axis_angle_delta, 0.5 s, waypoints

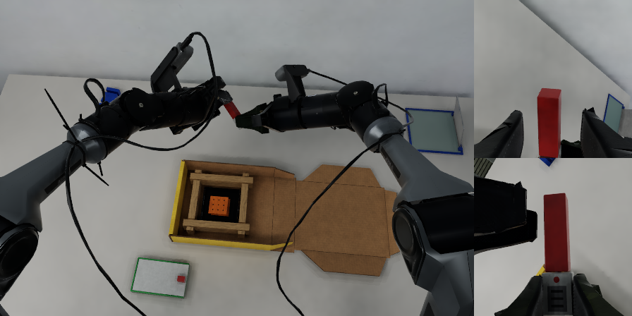R 434 -21 164, 17 82 -54, 57 -53 -63, 18. L 455 31 184, 56 -55 -62, 25 -61 76, 35. Camera 14 -31 821, 45 3 -89, 6 -100 0

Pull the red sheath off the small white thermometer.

right gripper: 0.5
left position: 1.4 -1.5 -2.0; rotation: 0.04 0.95 -0.32 0.8; gripper: 3.4
